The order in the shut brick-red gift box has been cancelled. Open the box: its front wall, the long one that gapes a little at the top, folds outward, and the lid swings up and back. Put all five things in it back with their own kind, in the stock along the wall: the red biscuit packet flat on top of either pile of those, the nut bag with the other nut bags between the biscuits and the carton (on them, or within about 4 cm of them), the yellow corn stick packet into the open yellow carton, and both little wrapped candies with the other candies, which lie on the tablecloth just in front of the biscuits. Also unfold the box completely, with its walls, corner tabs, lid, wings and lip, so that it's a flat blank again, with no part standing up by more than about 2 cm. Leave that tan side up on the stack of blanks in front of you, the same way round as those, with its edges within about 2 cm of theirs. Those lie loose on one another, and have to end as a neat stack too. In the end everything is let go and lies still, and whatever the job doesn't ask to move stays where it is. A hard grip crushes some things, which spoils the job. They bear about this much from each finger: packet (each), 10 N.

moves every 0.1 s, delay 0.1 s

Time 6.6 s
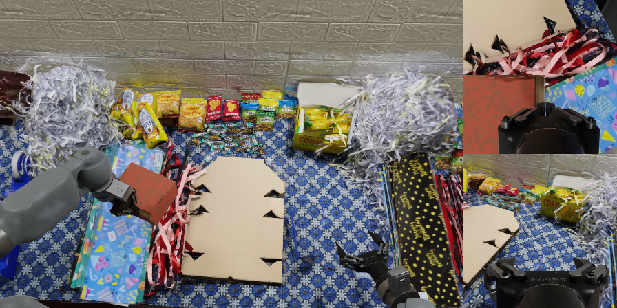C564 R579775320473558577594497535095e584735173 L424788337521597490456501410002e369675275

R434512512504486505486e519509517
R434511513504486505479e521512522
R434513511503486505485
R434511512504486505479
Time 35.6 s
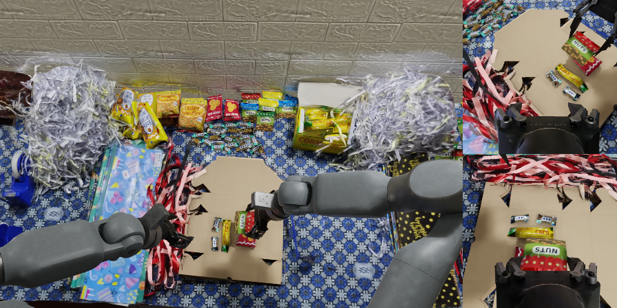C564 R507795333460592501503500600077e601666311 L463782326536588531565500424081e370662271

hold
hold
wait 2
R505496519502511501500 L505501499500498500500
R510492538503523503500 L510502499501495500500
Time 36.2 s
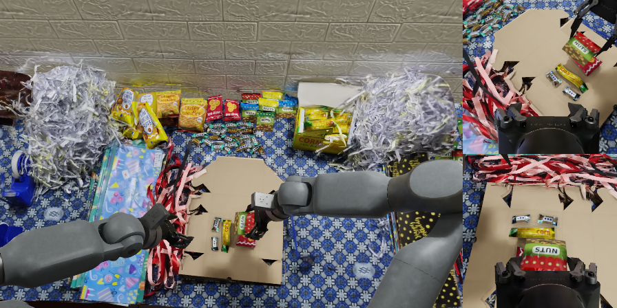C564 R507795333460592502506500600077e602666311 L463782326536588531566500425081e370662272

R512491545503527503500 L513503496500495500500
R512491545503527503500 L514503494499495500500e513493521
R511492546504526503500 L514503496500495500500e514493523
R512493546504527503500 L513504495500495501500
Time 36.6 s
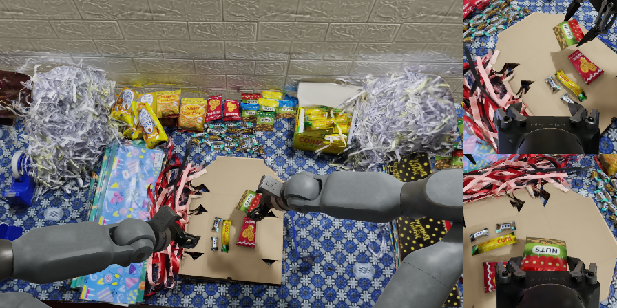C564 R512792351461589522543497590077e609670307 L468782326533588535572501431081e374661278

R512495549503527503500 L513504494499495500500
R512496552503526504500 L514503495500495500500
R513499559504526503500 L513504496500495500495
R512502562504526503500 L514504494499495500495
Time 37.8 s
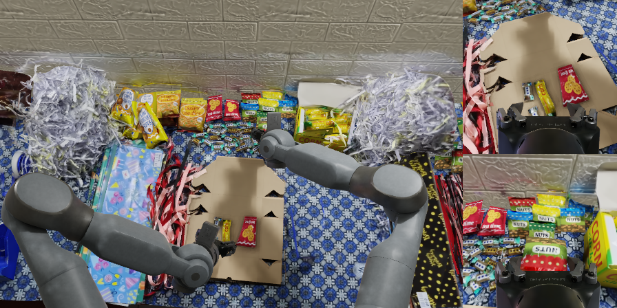C564 R529796419501580559600501498077e590697319 L491789321517587545593501463077e403673311

R505532523 L529510495500489500500
R502531520 L529510496500489499500
R502524515 L529509497500489499500
R504517511 L528510496500489500500e553509515
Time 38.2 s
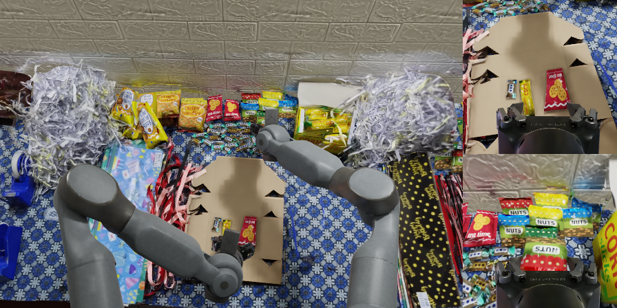C564 R529807428502580559600501495077e580707321 L502792318510587548598501479077e421683320

R504508506500500499516 L518506499500493500500e536499509
R503503502500500499516e499506498 L505502503
R501500501501500499511e501505498 L499500503
hold
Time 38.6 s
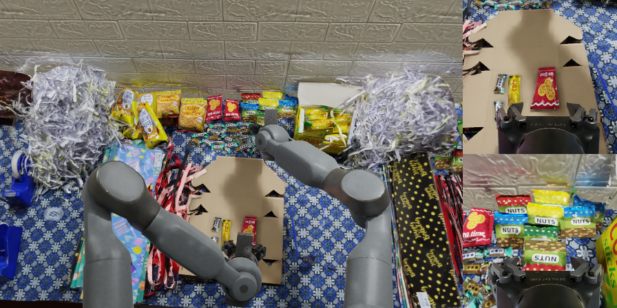C564 R529810430503580559600500495091e577710321 L508794317506587548599500487077e433685323

R502500501
R502500501
R502500501
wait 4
R500491498 L501513509501502500500
R500482497 L502525518503504499500
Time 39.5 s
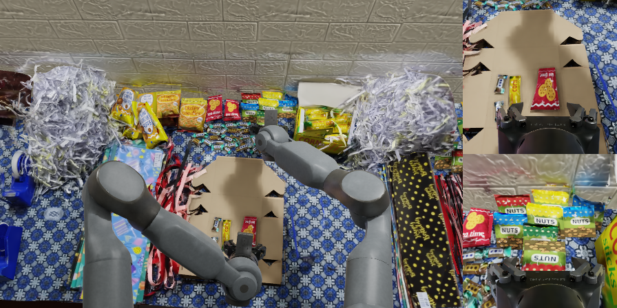C564 R530810430503580560600500495093e578710320 L509795318506587549599500486077e433685323

R497473497 L500530518
R496472495 L500527514
R496467492 L501520512
R497463490e520490496 L501515508
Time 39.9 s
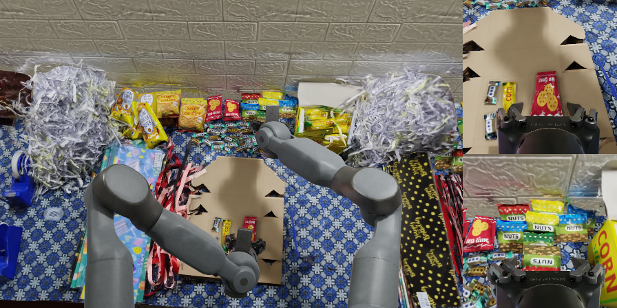C564 R530801428504580560600500494093e582705320 L510805325508586551599500484077e433690323

R496475495e513497496 L500509504499500500495
R495492498 L500504500499501500495
R497501498 L500501499500500500495e503498501
R498501499 L500501499500500500495
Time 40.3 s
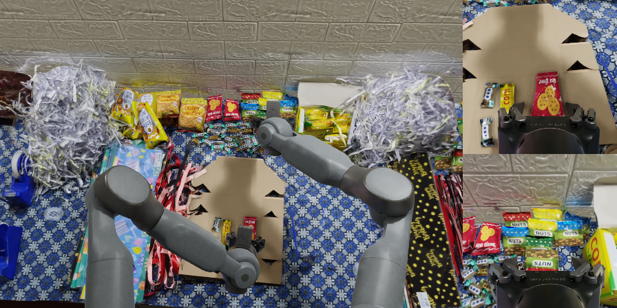C564 R530793427503580560600500494093e587703319 L510808326508586550599500484073e433691323

R498500499 L501500499500500500495
L500500500500500500495
L500500500500500500495
L501500500500500500495
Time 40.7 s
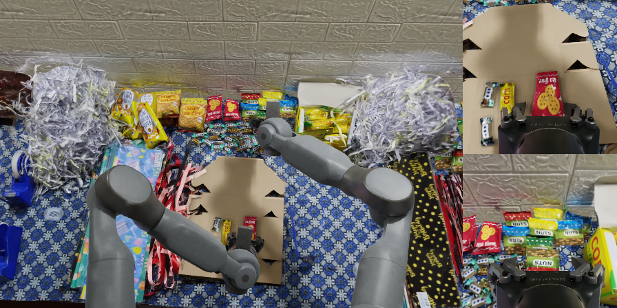C564 R530793427503580560600500495093e587703319 L510808326508586550599500484067e434691323

L501500500500500500495
L500500500500500500495
L500500499500500500495
L500500499500500500495
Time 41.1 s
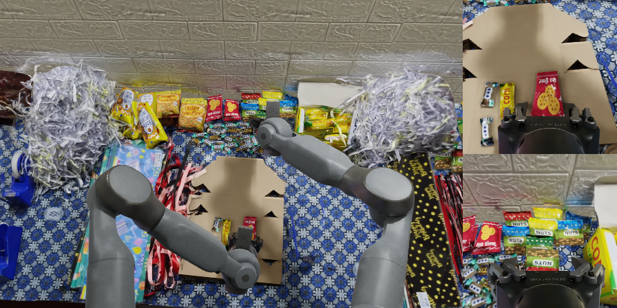C564 R530793427503580560600500495093e587703319 L510808326508586550599500484061e434691323

L500500500500500500495
L500500500500500500495
L500500500500500500495
L500500500500500500495
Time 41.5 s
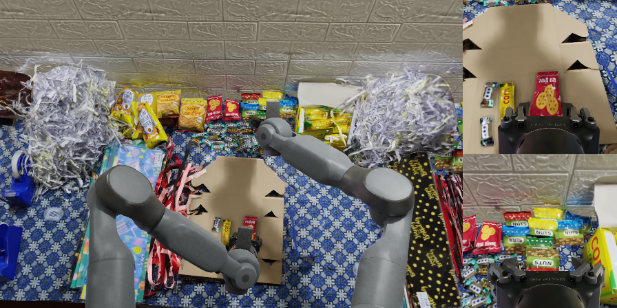C564 R530793427503580560600500495093e587703319 L510808326508586550599500484055e434691323

L500500500500500500495
L500500500500500500495
L500500500500500500495
L500493500500500500508
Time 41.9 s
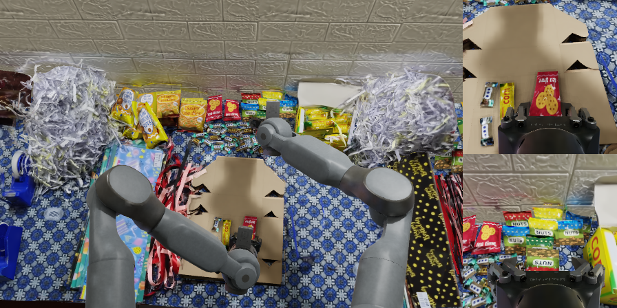C564 R530793427503580560600500495093e587703319 L510808326508586550599500484053e434690323

L500485500
L501473500
L500465500
L501477500
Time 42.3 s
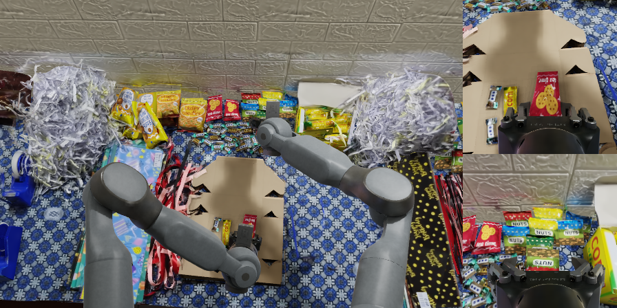C564 R530793427503580560600500495093e587703319 L510800326508586550599501484053e433687323

L501493499
L500500499
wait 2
R510491475498500501495 L488496521501499500500
R520483450497500501495 L476491544502498500500
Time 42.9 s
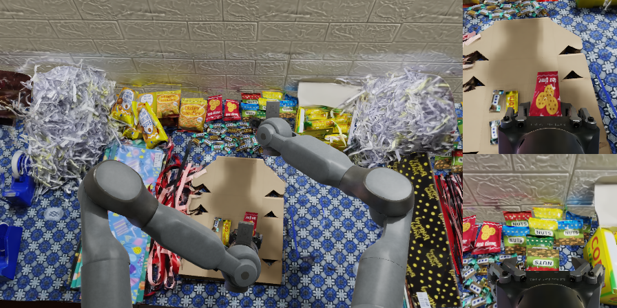C564 R530793425503581559600500495092e589703318 L509796327508586550599500483053e430682322

R525478440497499501495 L469488559504496500500
R521478438497499501495e552498469 L470488557504496500500
R519480437497499501495e547504467 L471489557504496500500
R515484434496499501495 L472489559504496500500
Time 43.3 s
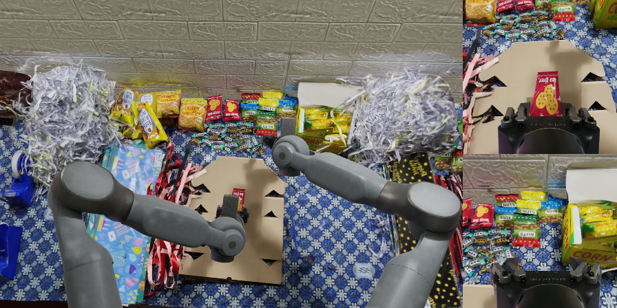C564 R540785402503583556600500494085e608700308 L499792348507584554599500487053e418677319

R510489431496499501495 L475491560504496500500
R505491431497499501495 L477492562504496500500
R498498430497499501495e522509475 L480494564504497500500
R493505429496498500495e516514479 L481494565504497500500
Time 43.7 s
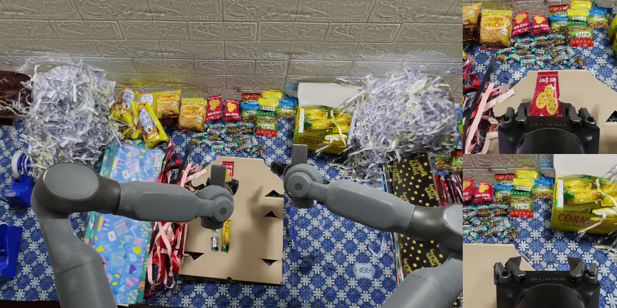C564 R543781374503585552600500494079e621699297 L491789371505582558600500490053e413675316

R486509430495498501495 L483496566504496500500
R482509433496499501495 L486498566504496500500
R475510439496499500495 L488499565503496500500
R467512444496498500495 L487498566503496500500
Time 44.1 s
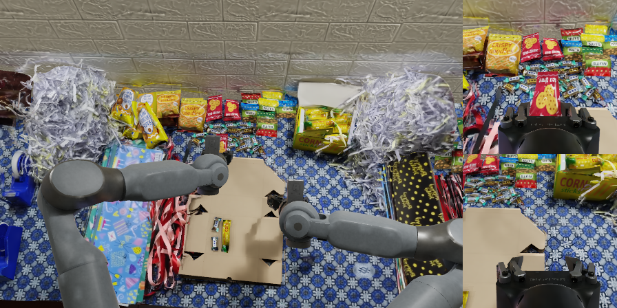C564 R538783348503588547600500494073e623705293 L487789397503579561600500494053e416677318

R464510457497498501495 L488498566504496500500
R466510465497499501495 L487498566504496500500
R465509474498499500495e460493536 L486501565503497500500
R462509477498499500495e451478543 L485503566504496500500
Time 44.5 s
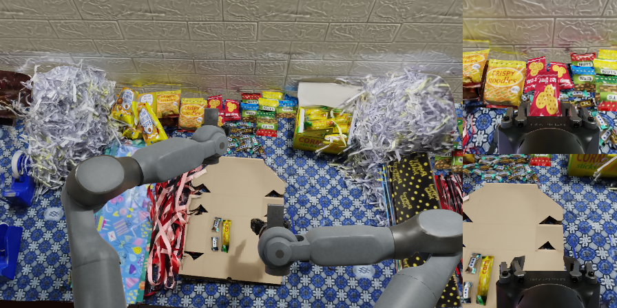C564 R523787332501590544600501495066e612710302 L485789421502577564600500497053e425683321

R463507486500499499495 L486513551503496500500
R463508487499499499495 L489522535
R463508486499499499495e445485527 L491528524
R463507487499499499495e444486523 L492528520
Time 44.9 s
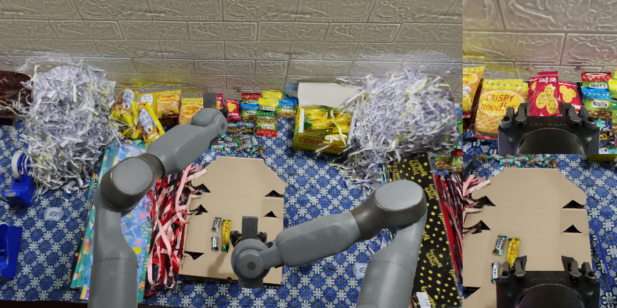C564 R507791324501591541600501495060e591705317 L483796439501575566600499499053e438694323

R462507488499499500495 L493521516
R462508488499500500495 L492514513
R478506492499501500495e467496507 L493505508501499501516
R493502499500500500495e486493503 L495501504500499501516
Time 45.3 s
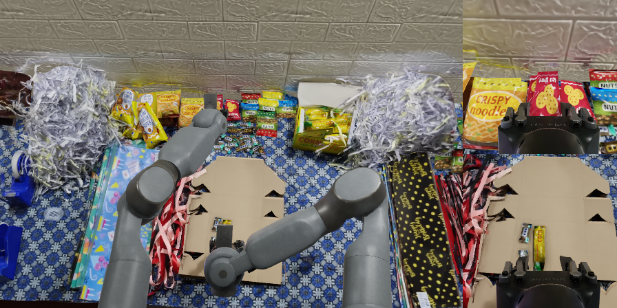C564 R492793319500592539600501496054e573703323 L482804444500575566600500500055e447704322

R502500503501500499495 L497500502500500500512
R501501501501500499495 L499500501
R501501501500500500495 L498501499
R501500502
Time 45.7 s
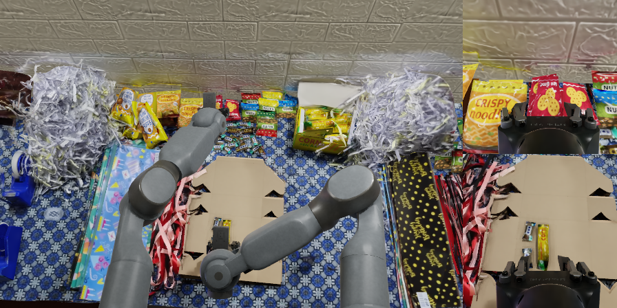C564 R491794318500592540600501497047e570701324 L482804445500575566600500500068e448704322

R502500502
hold
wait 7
R499513510 L500491499
R498526520500498500500 L500482498
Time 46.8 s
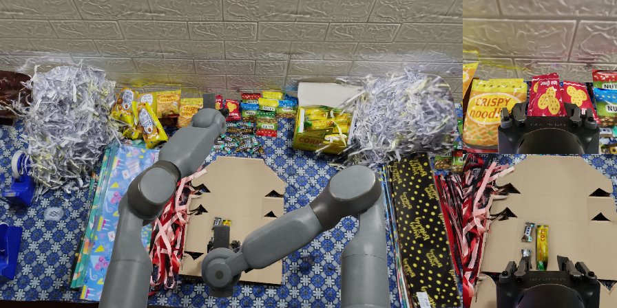C564 R491794320500592540600502497045e571702324 L481804444500575566600500500068e447703322

R503532520 L502475497
R504529515e497506499 L505475493
R503523510e495503500 L506472489
R502517508 L505468488
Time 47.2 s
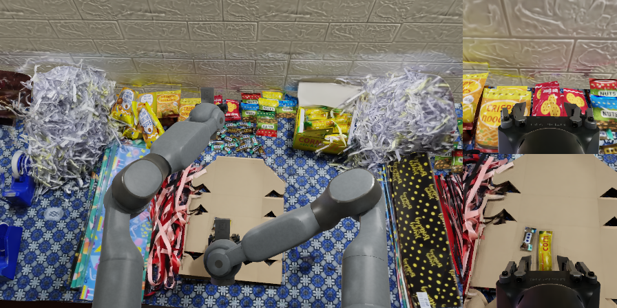C564 R491805327499592540600502498045e572705323 L480794443499575566600501501068e441695323

R501510503500500499495 L506480492
R500505499500500499495 L506495495
R499502498500500500495 L504504496
R500501498500500500495 L501502498
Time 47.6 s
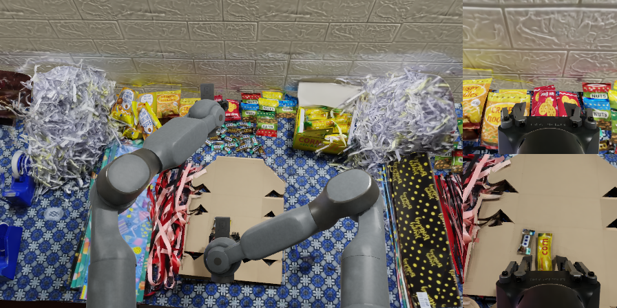C564 R491808329500592540600501498041e571705323 L481786441500575566600500500068e436688323

R501501498500500499495 L500502499
R501501499500500499495
R500501499500500500495
R500501499500500500495
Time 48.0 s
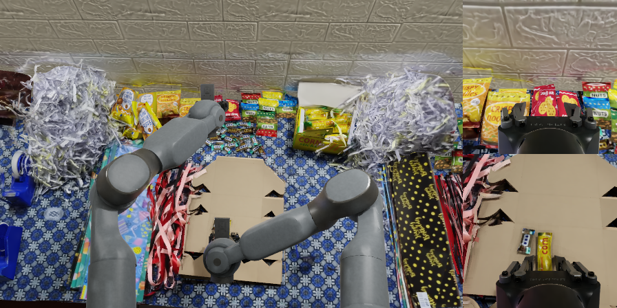C564 R492808328500592540600501498035e571706323 L481787441500575566600500500068e436688323

R500501499500500500495
R500500499500500500495
R500500499500500500495
R500500499500500500495
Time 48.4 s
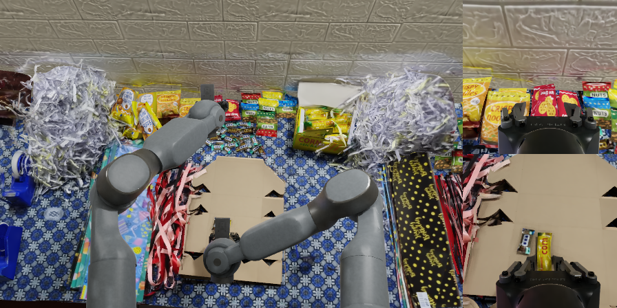C564 R492808328500592540600501497029e571706323 L481787441500575566600500500068e436688323

R500500499500500500495
R499500500500500500495
R500500500500500500495
R500500500500500500495
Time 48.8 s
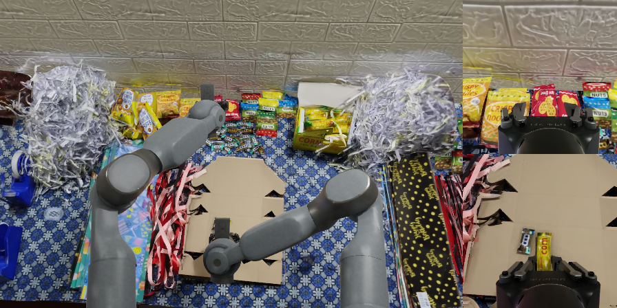C564 R492808328500592540600501497025e570706323 L481787441500575566600500500068e436688323

R500500500500500500508
R500493500
R500486500
R499472502
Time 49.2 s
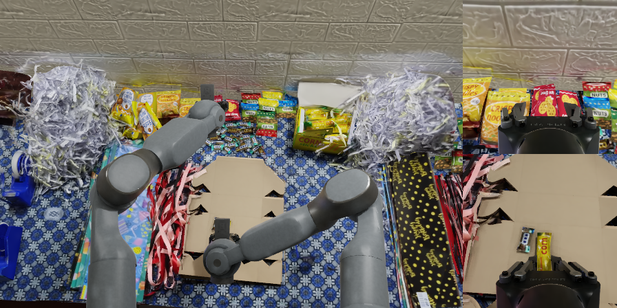C564 R492807328501592540600500498024e571705323 L481787441500575566600500500068e436688323

R500464503
R498475503
R499490503e500490502
R501498501e500494501
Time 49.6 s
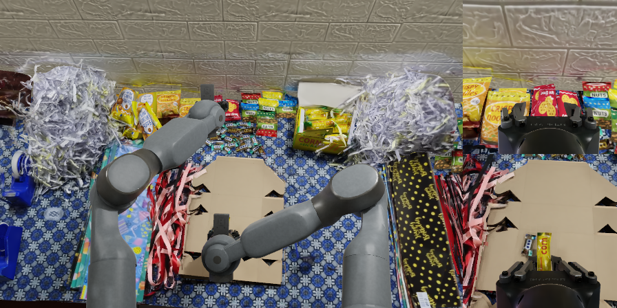C564 R491798328500592540600501498024e572700324 L481787441500575566600500500068e436688323

R500498502
hold
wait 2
R520491515501492499500 L491496475498500500495
R539483529501485498500 L482491450497500500495
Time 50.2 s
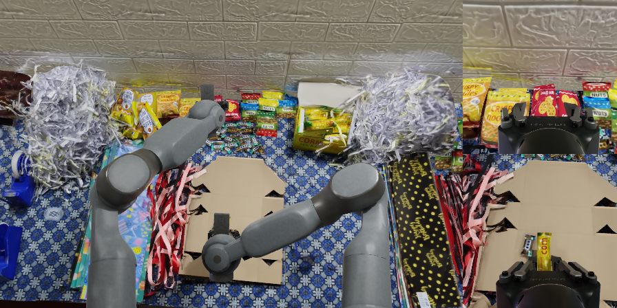C564 R492797329499592540600501501024e575697323 L480787439500575566600500500068e433687323

R553479538502485497500 L481489437496501500495
R551478537502485498500 L489492433495502500495
R551478536501485498500 L489493432494502500495
R552478537502485497500 L486491434495502499495
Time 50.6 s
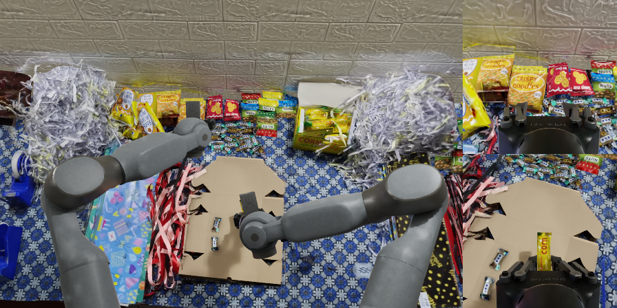C564 R511789342492591540597498525024e598683315 L470783417498578562600501502061e414676317

R552479539502485497500 L488493434496502499495
R552481538501485497500e550487457 L489497432495501500495
R552483544502485497500e541491460 L495500430495501500495
R549485546502485498500 L497501431495501500495e470498475
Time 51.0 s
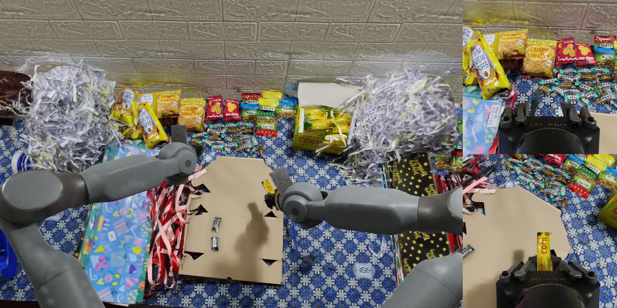C564 R530781356485591539586493550024e618674300 L463780391498582557600500502055e398670307

R548487549502484497500 L501505430495502500495e474502478
R548490551502482497500 L505505432496501499495
R545493554502481497500e496480499 L508507431496501499495
R545495555502481496500e485477511 L508509431495501499495
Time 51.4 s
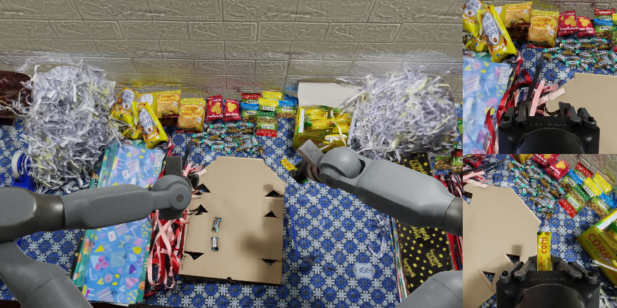C564 R546776374476590535567489573024e625670292 L461782364498585552600501502049e388670300

R544495557502480495500 L513510436495501500495
R543496558502481496500 L517510442496501500495
R543497559502481496500 L520510450497502500495
R543498558502481496500 L519509457497502500495
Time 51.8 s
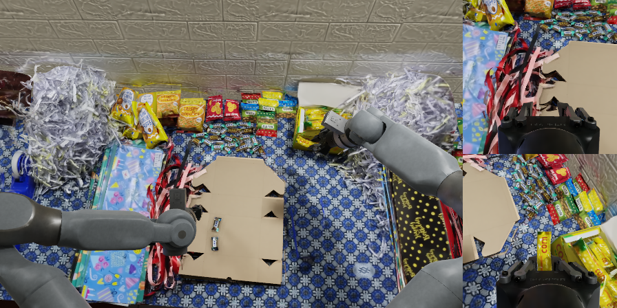C564 R561774395469591529540485591024e617665299 L466785341498588548600501503043e388672299

R537509550502485496500 L521509462498501500495e514513515
R532520541503489496500e473538527 L523509464498500499495e519514519
R519533521501495498500e484538517 L525509464
R507536509 L524509466498501500500
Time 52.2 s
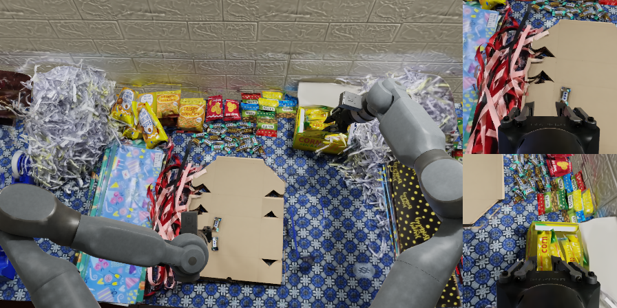C564 R574779411468592524518481597024e606674310 L474789326498589546600500503037e395676306

R501530501 L525509466
R500521500 L524509467498501500500e539507524
R500509502500500500514 L514505479e525500514
R500503501500500500512 L503501493
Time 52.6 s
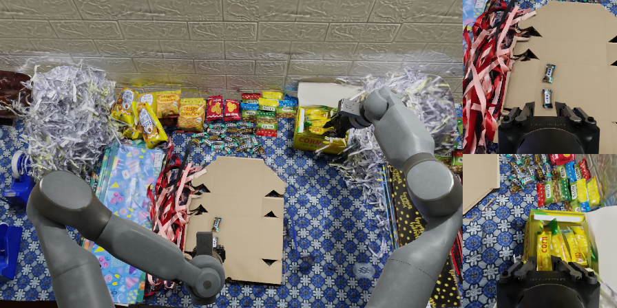C564 R575790412468592524518481597026e603682313 L483793313499590543600500502036e408681315

R500500500500500500508
hold
hold
hold
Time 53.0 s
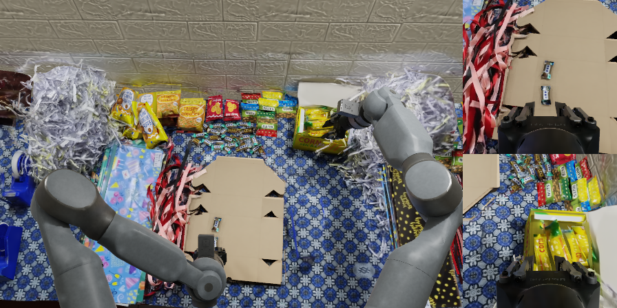C564 R575790412468592524518481597035e603682313 L483793312499590543600501502036e410681316

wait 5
R501490500 L501515506
R502481500 L501529513500499500500
R503474500 L499532514
R503473498 L499528513
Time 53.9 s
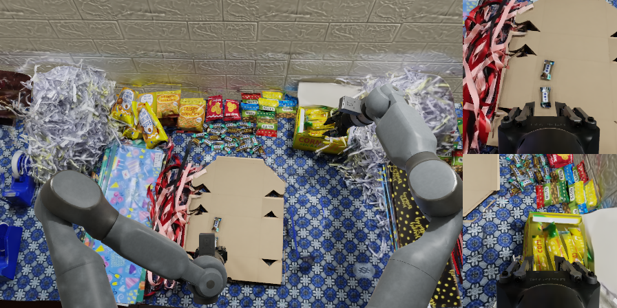C564 R575785412468592524518481597035e604680312 L483799315499590543600500502036e411684316

R505468496 L499521510e508505504
R506464495 L499517508e508501504
R504477497 L500508506500500500495
R501493499e506501496 L500503503500500500495
